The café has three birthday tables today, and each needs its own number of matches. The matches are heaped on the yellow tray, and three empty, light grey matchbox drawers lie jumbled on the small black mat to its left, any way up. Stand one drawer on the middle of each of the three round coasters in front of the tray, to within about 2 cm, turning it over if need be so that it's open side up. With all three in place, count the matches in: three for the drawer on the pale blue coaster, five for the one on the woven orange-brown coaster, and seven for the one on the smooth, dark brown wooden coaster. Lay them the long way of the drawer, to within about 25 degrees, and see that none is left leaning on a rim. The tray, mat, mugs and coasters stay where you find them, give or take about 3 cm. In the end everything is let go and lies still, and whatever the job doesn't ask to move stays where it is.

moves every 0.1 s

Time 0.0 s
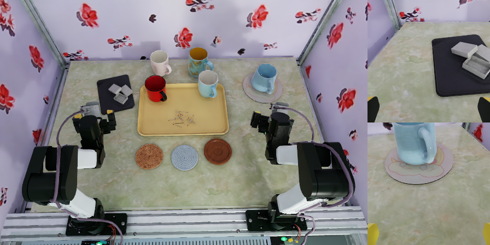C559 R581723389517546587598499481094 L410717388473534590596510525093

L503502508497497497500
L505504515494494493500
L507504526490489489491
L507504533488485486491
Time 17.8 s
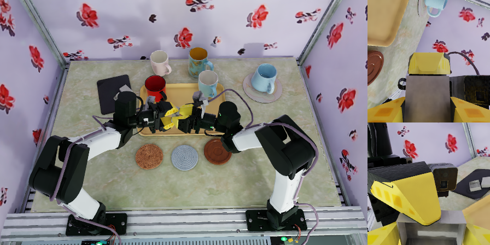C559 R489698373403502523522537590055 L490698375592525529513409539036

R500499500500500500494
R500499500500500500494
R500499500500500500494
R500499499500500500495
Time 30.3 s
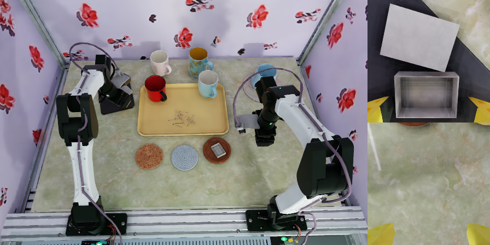C559 R564714361502600503496498600065 L426739419514596523586500450067

L504497510
L504497509
L504497509
L504497509502501500495
L504497509502501500495
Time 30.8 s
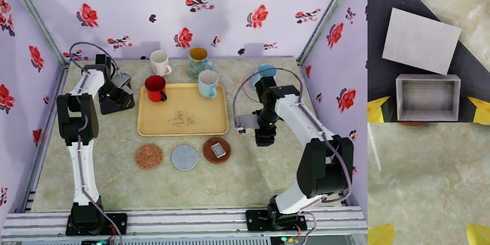C559 R564714361502600502496498600065 L426739420514596524587500450064

L503497507502501500494
L503497503501501500494
L502497501501501500494
L501497501500501500494
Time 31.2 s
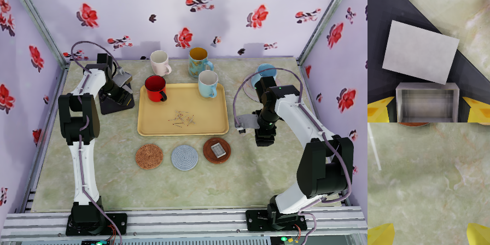C559 R564714361502600502496498600065 L427739421514596524586501449057

L499497500500501500494
L499498500500500500494
L499500497499500500494
L499500497499500500494
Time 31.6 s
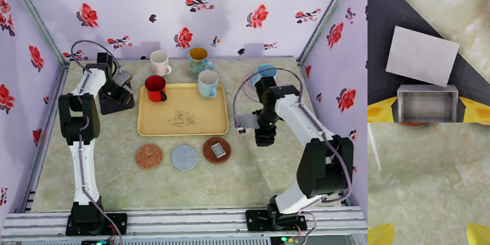C559 R564714361502600502496498600065 L427739422514596525586501449050

L499500497499500500495
L499500497499500500495
L497489496499500500507
L495478496
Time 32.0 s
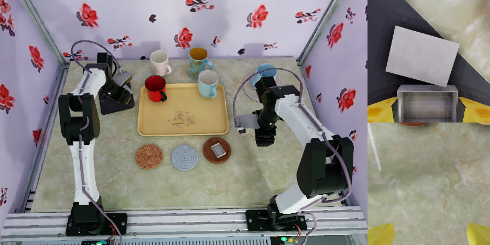C559 R564714361502600502496498600065 L427738422514596525586501449050

L495454495
L495433494
L496444493
L496461491
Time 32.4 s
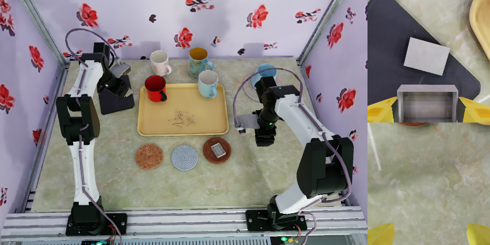C559 R564714361502600502496498600065 L427727423514596526586502449050

L496478488
L496482492
L496481496
L496480498503499500500
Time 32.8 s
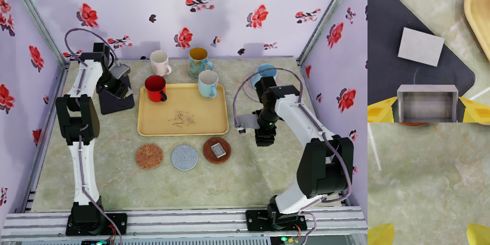C559 R564714361502600502496498600065 L427726420514597522586500448050

L497480500504499500500
L498482501504500500500
L499489500
hold
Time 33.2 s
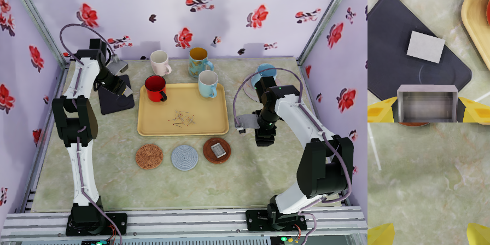C559 R564714361502600502496498600065 L426720421513596526586502449050

L500505499
L501506499
L500506499
L500506499
L500506499
L500506499
L500506498
L500506498
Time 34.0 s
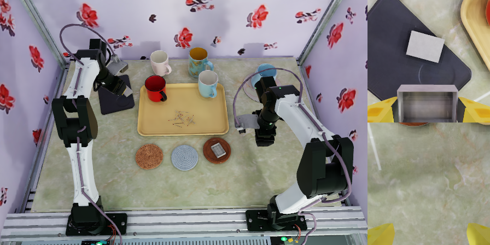C559 R564714361502600502496498600065 L426721420514596526586502448050

L500505499
hold
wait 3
L507501492499495499500
L513502482499490499500
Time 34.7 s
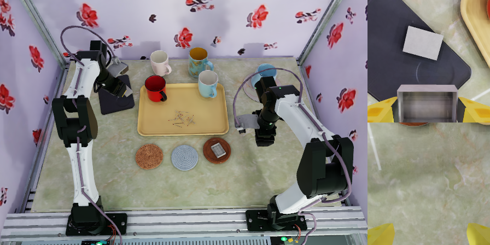C559 R564714361502600502496498600065 L426722419514596524586501449050

L519499472500484498500
L522485472505478499500
L521474487510481500500
L520474490511479501500
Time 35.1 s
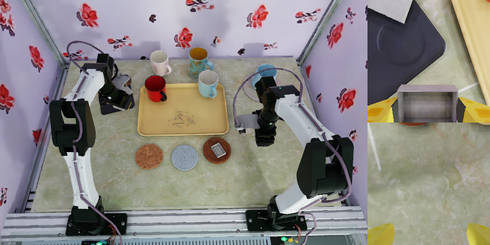C559 R564714361502600502496498600065 L432727405513598517592494462050

L517482487510476501500
L513489486507478501500
L515489483507477501500
L517486484508475501500
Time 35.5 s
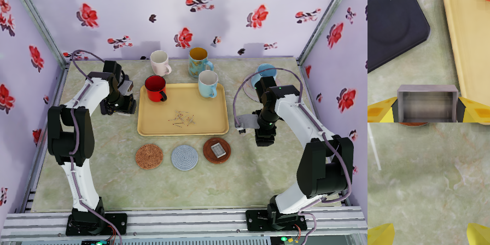C559 R564714361502600502496498600065 L438726395510597520598494481050

L513487485507478501500
L515485484508477501500
L515487482508475501500
L512489483507478501500
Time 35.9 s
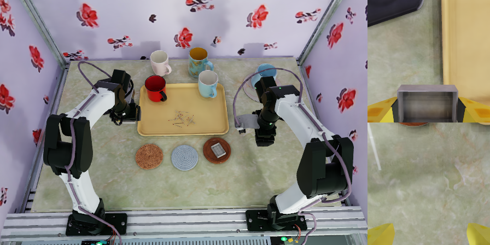C559 R564714361502600502496498600065 L443725386506598521600494499050

L515488482507477501500
L515489480507474500500
L512490483507477501500
L513490480507476501500
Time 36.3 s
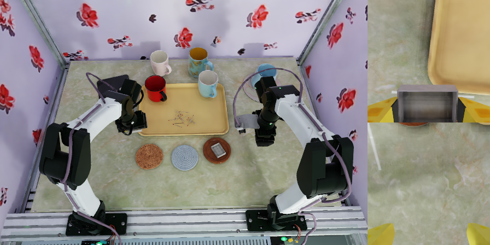C559 R564714361502600502496498600065 L449725377502598521598494517050

L513490478507474501500
L510492481506477501500
L512491478506476500500
L512492474506473500500
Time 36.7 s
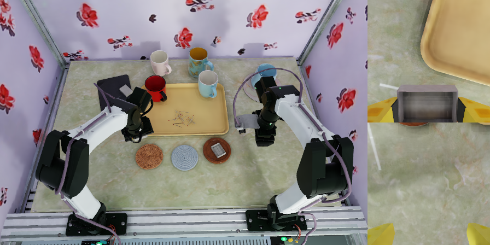C559 R564714361502600502496498600065 L455725368499597522593493535050

L509494476505476501500
L510493476505477501500
L506494478504476502500
L504495476503477503500
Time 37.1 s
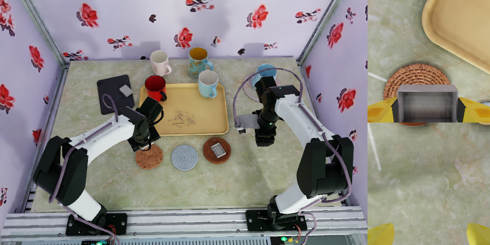C559 R564714361502600502496498600065 L461724360497597523585491551050

L502494481503482503500
L497499486503485504500
L494503491503487504500
L494506492502489505500
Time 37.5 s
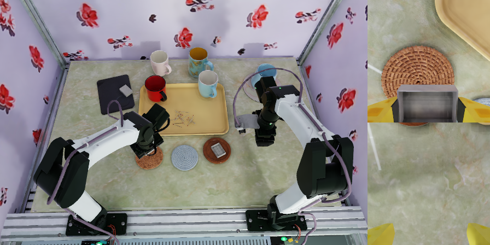C559 R564714361502600502496498600065 L462726355494598520579492561050

L495505494502491505500
L496505496502493505500
L495508495501494506500
L495510495501494506500
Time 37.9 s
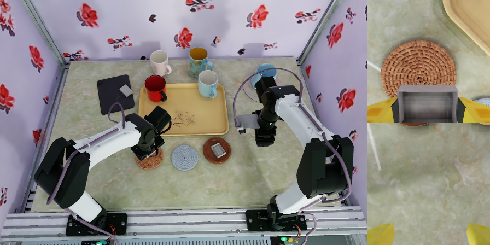C559 R564714361502600502496498600065 L463727354494598520575492565050

L495511495501495507500
L495509497501495506500
L495506500502496506500
L495504501502497505500
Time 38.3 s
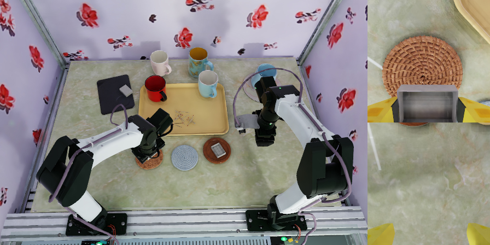C559 R564714361502600502496498600065 L463729352492598518574494567050

L495503501503498505500
L495503501503498505500
L495503501503498505500
L495502501502499504500
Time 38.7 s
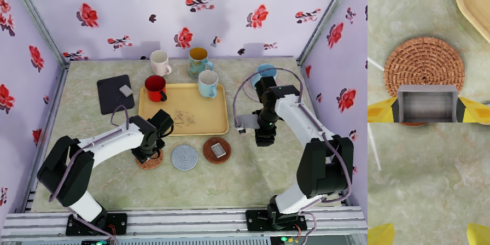C559 R564714361502600502496498600065 L463729352490598519573495568050

L496501502502499503500
L498501502
L499500501
hold
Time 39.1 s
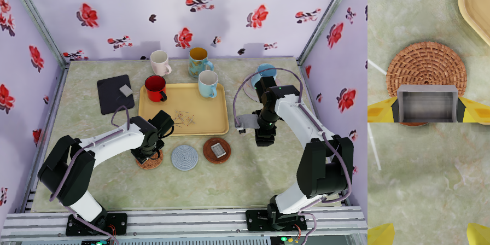C559 R564714361502600502496498600065 L462729353487597520573496569050

hold
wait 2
L500506502498500501500
L499512503497500502500
L499518504495501504500
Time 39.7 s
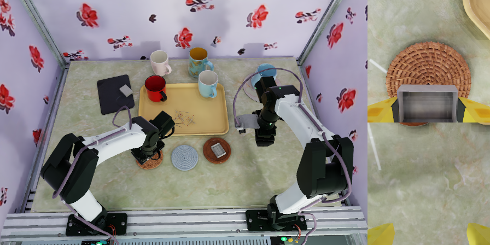C559 R564714361502600502496498600065 L462731353485597518573498569050

L499518505495501504500
L500514505496500503500
L502510506497500502500
L503502507
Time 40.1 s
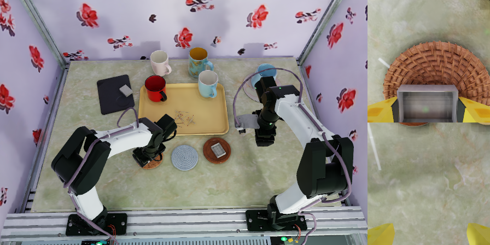C559 R564714361502600502496498600065 L461738352480597512573506569050

L503499507
L502499505
L502499505
L502499505
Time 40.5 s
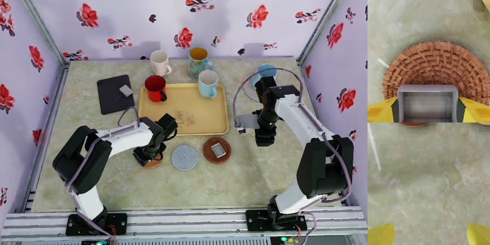C559 R564714361502600502496498600065 L461738353480597513572506569050

L501499504
L500499502500500499516
L500499501499501499516
L501499500500501499510
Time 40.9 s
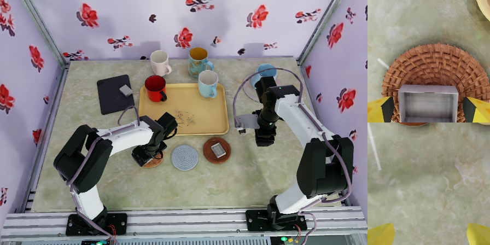C559 R564714361502600502496498600065 L461738354480597512572506569065

hold
L502499499
L502499499
L502488499
L501478500
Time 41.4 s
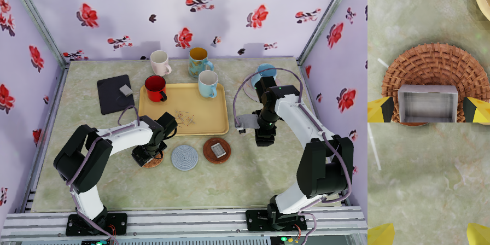C559 R564714361502600502496498600065 L462737354480597512573506568065

L499464505501503499500
L494454508501506500500
L486463518502513500500
L479477525503519501500
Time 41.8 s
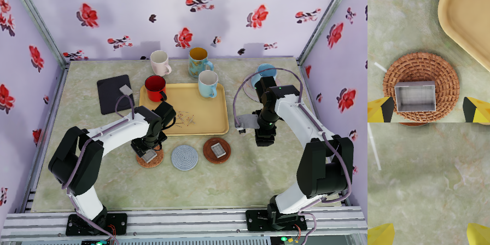C559 R564714361502600502496498600065 L462728359484597516576502565065

L475490529503524502500
L479495535505527502500
L483495540507530500500
L486496543507531499500
